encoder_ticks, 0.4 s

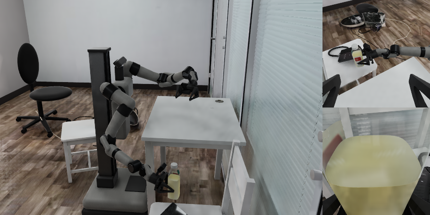R joints 30 25 43 -102 30 7 -23, 433 -552 -176, 94 -26 -23, -27 -96 -2, 60. L joints -66 -2 -34 -80 25 33 -80, 465 -245 226, -42 -78 -46, -88 48 -1, 90. Torso joints 393. Base. Camera 490 -1826 740, -9 93 -34, 100 10 0
2384,2332,2533,886,2389,2126,1788,60,1302,2028,1657,1141,2335,2426,1142,90,393,0,0,2048

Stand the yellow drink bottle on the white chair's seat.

2329,2318,2472,1068,2351,1983,1769,20,1302,2028,1657,1141,2336,2426,1142,90,393,0,0,2048
